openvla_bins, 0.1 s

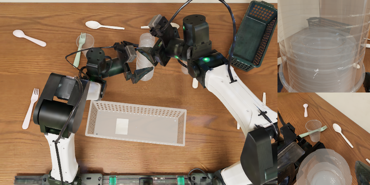R 25 -160 757, -77 -30 56, 53 -80 29, 71. L 23 -122 855, 94 -30 18, 35 88 -32, 91. Camera 904, 1 -33 -94

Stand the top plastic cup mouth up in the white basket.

128 127 127 129 128 129 192 128 128 128 128 128 128 249
